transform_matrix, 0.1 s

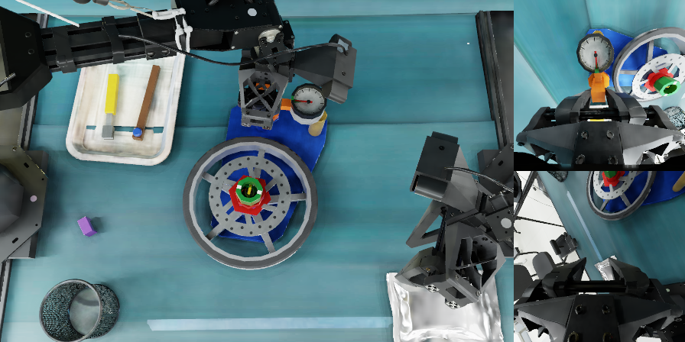R -109 -185 192, -17 47 -87, 81 -43 -40, 51. L 150 -1 119, 0 0 -100, -99 15 0, 26. Camera -163 5 775, 28 1 -96, 0 -100 -1
right matrix: 0.561 0.809 -0.175 -0.109 0.771 -0.434 0.465 -0.185 0.300 -0.396 -0.868 0.192; gripper: 0.051
left matrix: -0.151 -0.989 -0.001 0.150 -0.989 0.151 0.000 -0.001 0.000 0.001 -1.000 0.119; gripper: 0.026

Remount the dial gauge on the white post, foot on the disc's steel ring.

right matrix: 0.562 0.809 -0.173 -0.109 0.771 -0.436 0.464 -0.185 0.300 -0.395 -0.869 0.192; gripper: 0.052
left matrix: -0.159 -0.987 0.005 0.152 -0.987 0.158 -0.018 -0.005 0.017 -0.008 -1.000 0.154; gripper: 0.000
